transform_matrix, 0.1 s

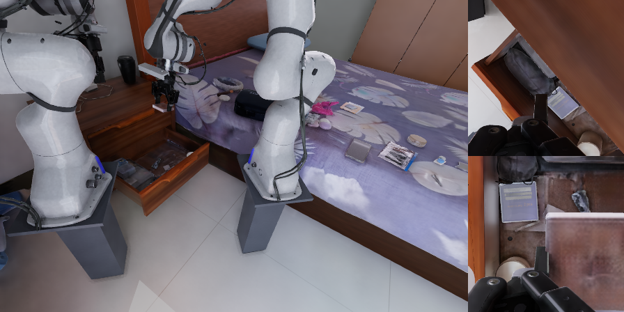R 420 68 389, -17 18 -97, 70 72 1, 68. L 464 313 486, -35 -8 -93, 94 0 -35, 66. Camera -524 7 895, 73 -24 -64, -22 -97 12
right matrix: -0.694 0.699 -0.174 0.420 0.675 0.715 0.182 0.068 0.252 0.008 -0.968 0.389; gripper: 0.068
left matrix: -0.030 0.938 -0.345 0.464 0.996 0.000 -0.085 0.313 -0.080 -0.346 -0.935 0.486; gripper: 0.066

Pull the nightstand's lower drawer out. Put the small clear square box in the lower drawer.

right matrix: -0.719 0.681 -0.136 0.412 0.668 0.732 0.132 0.068 0.189 0.004 -0.982 0.350; gripper: 0.028
left matrix: -0.029 0.938 -0.345 0.464 0.996 0.000 -0.085 0.313 -0.080 -0.346 -0.935 0.486
